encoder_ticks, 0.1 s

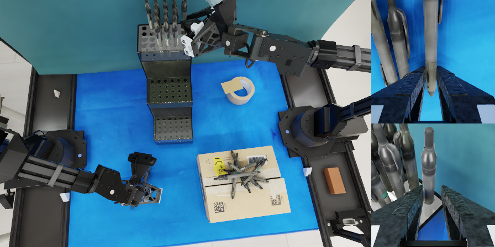R joints -17 -8 8 -58 36 65, 247 -29 364, 71 62 -34, 65 -76 -2, 17. L joints -27 12 33 0 45 -101, -152 174 15, 1 1 -100, -28 -96 -1, 9. Camera -146 18 779, 29 -3 -96, -11 -99 0
1852,1959,2139,1383,2457,2786,17,1736,2189,2423,2049,2558,903,9

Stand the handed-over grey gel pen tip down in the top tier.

1906,1908,2184,1360,2501,2814,18,1739,2138,2403,2049,2616,912,0
